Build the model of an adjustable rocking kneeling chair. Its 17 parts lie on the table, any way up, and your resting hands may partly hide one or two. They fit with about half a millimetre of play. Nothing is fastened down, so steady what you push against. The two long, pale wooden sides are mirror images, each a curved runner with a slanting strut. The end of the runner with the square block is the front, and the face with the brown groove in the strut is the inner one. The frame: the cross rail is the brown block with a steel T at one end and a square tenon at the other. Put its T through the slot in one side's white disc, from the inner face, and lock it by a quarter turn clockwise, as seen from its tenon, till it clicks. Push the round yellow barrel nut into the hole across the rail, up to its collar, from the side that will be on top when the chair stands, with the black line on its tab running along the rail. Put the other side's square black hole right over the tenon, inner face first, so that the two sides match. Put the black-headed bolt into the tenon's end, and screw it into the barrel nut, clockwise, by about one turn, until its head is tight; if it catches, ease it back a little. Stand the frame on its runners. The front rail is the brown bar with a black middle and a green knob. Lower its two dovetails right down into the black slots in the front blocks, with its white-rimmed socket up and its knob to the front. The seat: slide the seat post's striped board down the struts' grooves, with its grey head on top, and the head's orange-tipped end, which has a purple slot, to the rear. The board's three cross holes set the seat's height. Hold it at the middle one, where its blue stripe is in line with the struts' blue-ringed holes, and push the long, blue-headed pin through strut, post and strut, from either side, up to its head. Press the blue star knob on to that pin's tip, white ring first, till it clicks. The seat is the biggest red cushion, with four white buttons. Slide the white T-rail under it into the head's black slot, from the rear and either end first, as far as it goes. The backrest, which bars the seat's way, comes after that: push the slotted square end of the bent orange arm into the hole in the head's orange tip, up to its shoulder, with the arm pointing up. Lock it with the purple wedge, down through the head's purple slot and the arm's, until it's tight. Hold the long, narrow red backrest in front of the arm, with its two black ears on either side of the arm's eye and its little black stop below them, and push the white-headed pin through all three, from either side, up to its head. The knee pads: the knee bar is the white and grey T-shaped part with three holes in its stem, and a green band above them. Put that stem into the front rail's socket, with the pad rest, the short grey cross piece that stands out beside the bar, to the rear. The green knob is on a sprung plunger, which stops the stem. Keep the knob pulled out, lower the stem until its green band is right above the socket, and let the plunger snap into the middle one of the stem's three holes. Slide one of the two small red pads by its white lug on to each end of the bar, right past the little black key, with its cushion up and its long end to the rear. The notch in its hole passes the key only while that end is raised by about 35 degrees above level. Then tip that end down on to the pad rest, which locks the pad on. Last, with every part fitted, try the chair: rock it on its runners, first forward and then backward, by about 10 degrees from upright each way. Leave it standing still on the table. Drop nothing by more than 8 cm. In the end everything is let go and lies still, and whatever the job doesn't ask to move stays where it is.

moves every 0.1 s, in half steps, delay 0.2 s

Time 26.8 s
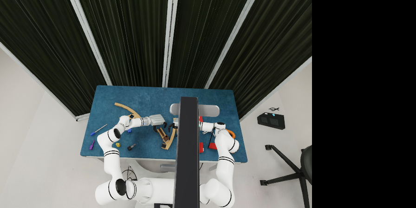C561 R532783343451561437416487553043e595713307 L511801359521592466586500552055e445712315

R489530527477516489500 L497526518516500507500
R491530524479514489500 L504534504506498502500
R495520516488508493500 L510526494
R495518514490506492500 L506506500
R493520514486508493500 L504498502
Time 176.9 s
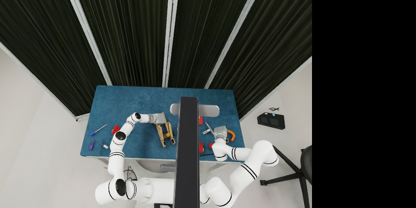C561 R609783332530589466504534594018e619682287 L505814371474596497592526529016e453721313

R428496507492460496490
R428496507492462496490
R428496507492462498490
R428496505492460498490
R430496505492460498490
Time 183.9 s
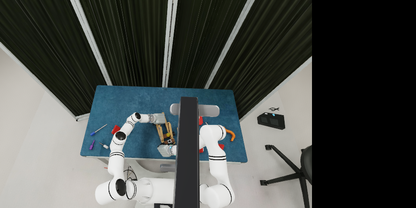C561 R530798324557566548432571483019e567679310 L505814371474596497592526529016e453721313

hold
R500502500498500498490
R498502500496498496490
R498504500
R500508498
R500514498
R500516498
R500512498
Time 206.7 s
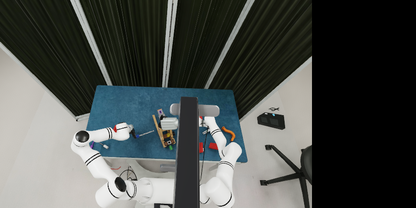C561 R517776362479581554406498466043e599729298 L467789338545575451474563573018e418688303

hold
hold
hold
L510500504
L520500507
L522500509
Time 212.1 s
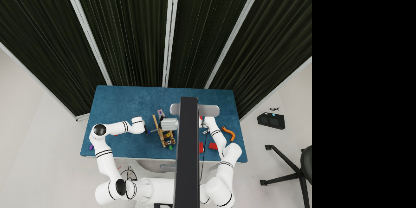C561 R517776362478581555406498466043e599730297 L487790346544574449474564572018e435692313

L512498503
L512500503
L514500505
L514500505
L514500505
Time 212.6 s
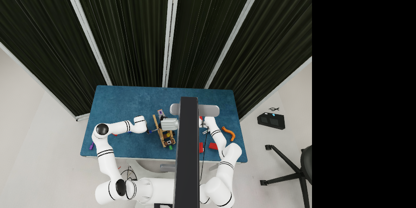C561 R517776362479581555406498466043e599730297 L490790347544574449474564572019e438693314

L516500505
R500500500 L500500500
L500500500500500500490
hold
hold
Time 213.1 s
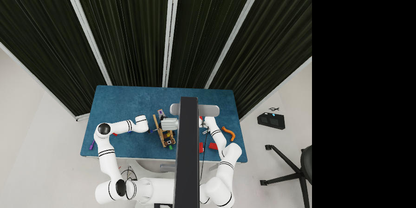C561 R518776362478581555406498466043e599730297 L491790347544574449474564572019e440693315

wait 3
L498498500
L500498502
L504498502
L508498504
L512498505
L512500505
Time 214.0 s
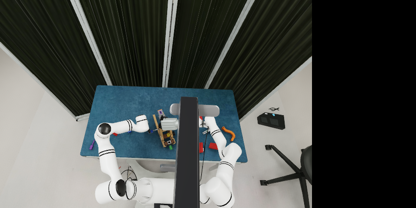C561 R517776362478581555406498466043e599730297 L492790348543574449473564572019e441693315

L512500505
L510498504
L510498504
L510500504
L510500504
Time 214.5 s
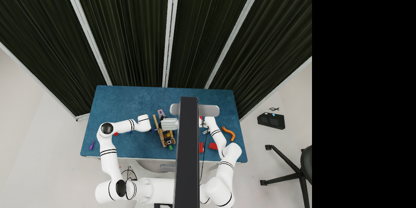C561 R517776362478581555406498466043e599730297 L494790348543574449473564572019e443694316

L510500504
L512500505
L514500505
L500500500
L500500500
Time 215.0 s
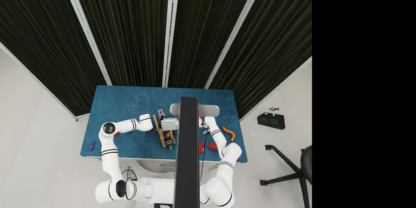C561 R518777362479581555406498466043e599730297 L496790349543575449473564572019e445694316

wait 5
L500498500
L504496500
L506496502
L512498503
L516498505
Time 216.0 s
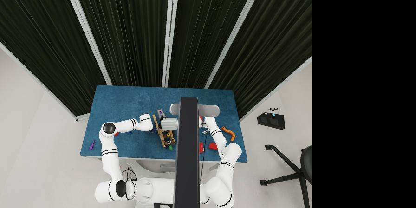C561 R517776362478581555406498466043e599730297 L496790349543575449473564572019e445694316

L512498503
L510498504
L514498505
L510498504
L510498504
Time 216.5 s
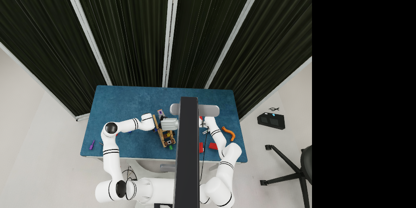C561 R517776362478581555406498466043e599730297 L499790350543574449473564572019e448695317

L514498505
L510498504
L508498502
L510498504
L510498504
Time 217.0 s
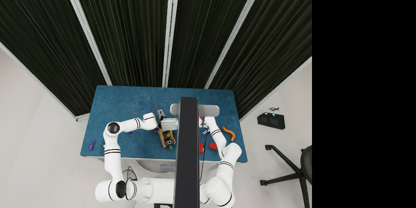C561 R517776362478581555406498466043e599730297 L501790351543575449473564572019e450695317

L510498504
L508498502
L506498502
L506498502
L506498500
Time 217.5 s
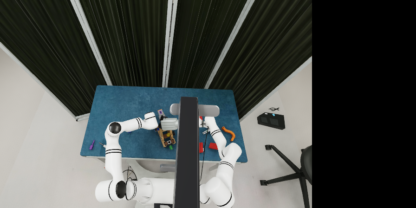C561 R517776362478581555406498466043e599730297 L502790351543575449473564572019e451695317

L506498500
L506498502
L506498502
L506498500
R500500500500500500536 L506498500
R500500500500500500536 L506498502
R500500500500500500526 L506498502
R502502506500502500506 L504498500
R502502506 L506498500
R502502504 L506498500
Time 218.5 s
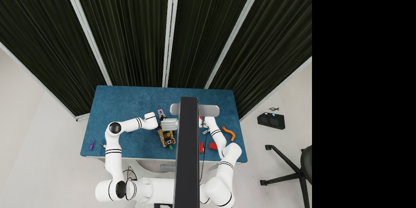C561 R517776361478581554406497465064e599730297 L502790351543575449473564572019e452696317

R502500504 L504498500
R502500504 L504498500
R502500504 L504498500
R502500504 L504498500
R502502506 L504498500
R510482494
R515462479
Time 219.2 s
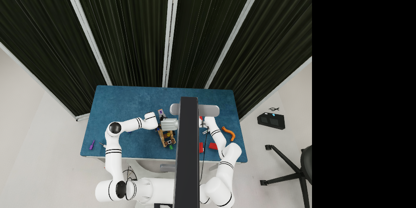C561 R517776361477581554406497465064e601730296 L503789351543575449473564572019e452696318

R521450471
R523450473
R523446471 L500500500500500502534
R523444469 L500500500500500502534
R519460481 L500500500500500500521
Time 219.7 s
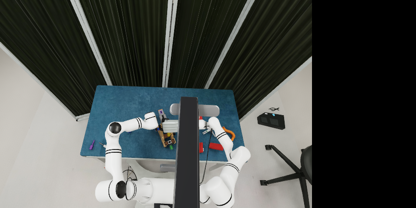C561 R520764352477582553406496465064e609727292 L503789352543575449473564572020e452696318

R512484499 L496502498498500502506
R506498508 L496502498
R504500506 L496502496
R504500506 L496504496
R504500506 L483492513
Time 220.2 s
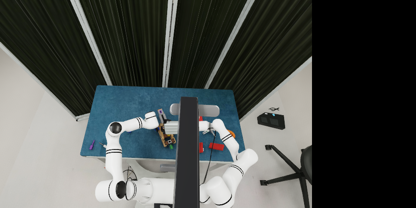C561 R521759349477581554406497465064e614723289 L504789352543575449474564572039e452695318

R504500506 L471482531
R504500506 L462470544
R504500506 L462466542
R506500506 L462460538502498500500
R506500506 L459458532
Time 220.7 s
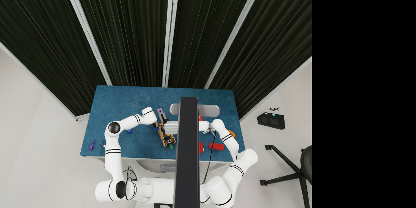C561 R521759349477581554406497465064e614723289 L498783359542575449474564572039e449694317

R504500506 L447480519510506502520
R502500504 L440504507518514501520
R502500504 L430526497522520503511
R502500504 L426532500526520503500
R502500504 L424536494528522503500
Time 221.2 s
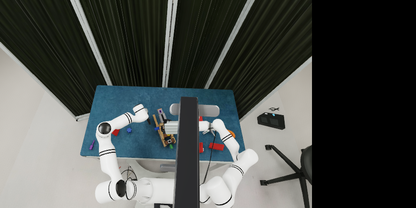C561 R522759349478581554406497465064e614723289 L487780364539580454482555582055e437691313

R502500504 L424536494528524503500
R502500504 L424536494526524503500
L426536494526522503500
L428536491528522503500
L428538491528522503500
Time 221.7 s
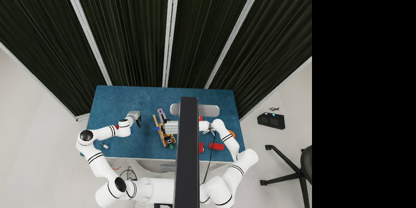C561 R522759350478581554406497466064e614723289 L471788363531590469501533595055e417696302

L431538489526522501500
L435536489524520501500
L458524492516512501500
L466522494512510501500
L468520496514514499500
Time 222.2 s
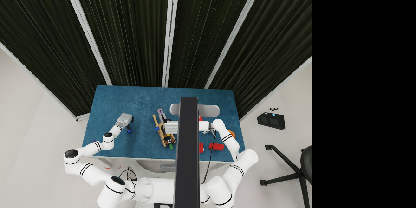C561 R522759350478581554406497466064e614723289 L455795361526595484517512598055e403710283

L462524492512510499500
L474518493510508500500
L490518494506504500500
L496522496
L500522496500500500500
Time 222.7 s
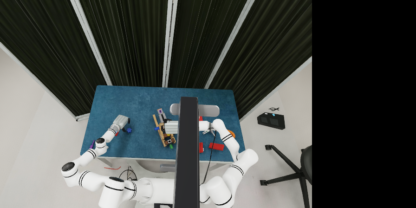C561 R522759350478581554406497466064e614723289 L449799361525597492526501597055e401720272

L498518498502502502500
L498518496
L498518496
L498516496
L498510498
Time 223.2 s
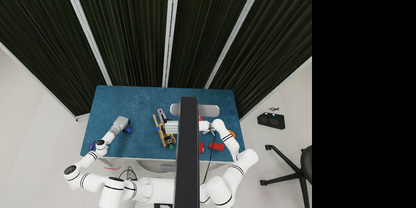C561 R522759350478581554406497466064e614723289 L449803360524597493527500596055e403724270

L498506498
L498504500
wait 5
L502516496
L506528492
L506528492
